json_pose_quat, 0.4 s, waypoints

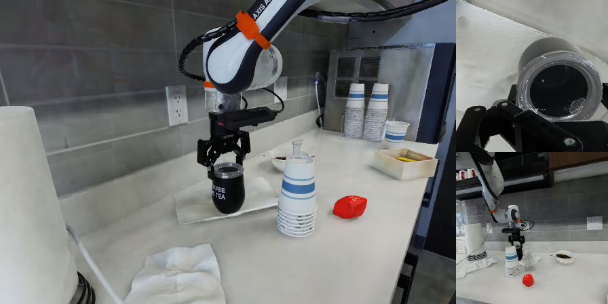R 596 154 104, 0 -1 -100, 0 100 -1, 88. Camera 86 534 373, 76 -58 -31, -61 -79 -2
{"arm": {"position": [0.596, 0.154, 0.104], "rotation": [0.001, 0.001, -1.000, 0.004], "gripper": 0.088}}

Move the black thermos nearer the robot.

{"arm": {"position": [0.592, 0.153, 0.105], "rotation": [-0.004, 0.001, -1.000, 0.001], "gripper": 0.048}}
